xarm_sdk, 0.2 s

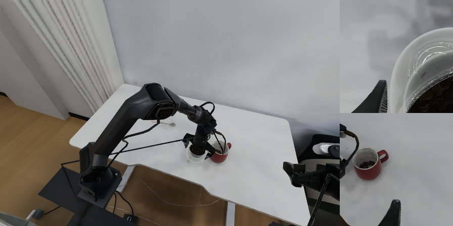R 151 -271 355, 70 17 -69, 24 -97 0, 79. L 279 8 78, -3 4 -100, -28 -96 -3, 97. Camera -136 10 756, 66 22 -72, 31 -95 0
right.set_servo_cartesian([151.0, -271.4, 355.0, 179.9, -46.4, 13.7])
right.set_gripper_position(670)
left.set_servo_cartesian([279.1, 7.8, 78.1, -178.5, 2.3, -16.4])
left.set_gripper_position(829)

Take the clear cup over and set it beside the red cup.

right.set_servo_cartesian([175.1, -247.9, 349.3, 179.5, -45.7, 19.0])
right.set_gripper_position(595)
left.set_servo_cartesian([279.2, 7.9, 96.2, -179.3, 1.1, -7.7])
left.set_gripper_position(683)
